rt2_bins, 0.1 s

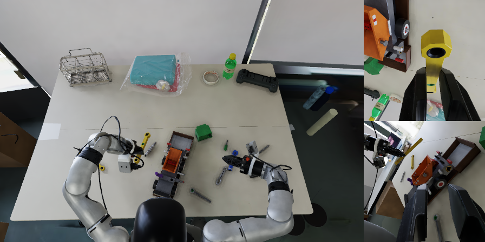R 286 -218 160, 43 86 -26, 48 -46 -74, 22. L 330 115 136, 20 -34 -92, 19 93 -30, 14. Camera -5 -37 995, 48 -2 -88, -3 -100 1

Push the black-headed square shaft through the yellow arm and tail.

0 128 128 128 128 128 128 187 127 119 134 121 139 135 255
